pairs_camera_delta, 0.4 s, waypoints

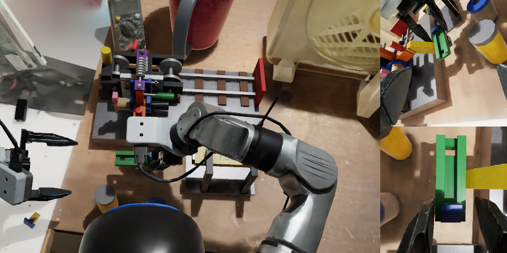R -73 56 703, -56 37 74, -2 -90 43, 38. L -208 70 636, 88 8 47, -21 95 22, 81. Camera 716, 9 -46 -88

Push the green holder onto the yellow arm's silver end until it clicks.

R: position x=+3 y=+0 z=-5 rotation rx=-1.2 ry=-0.1 rz=-0.5 grip=-1 | L: position x=-8 y=-11 z=+12 rotation rx=-1.4 ry=+0.3 rz=-4.1 grip=-39
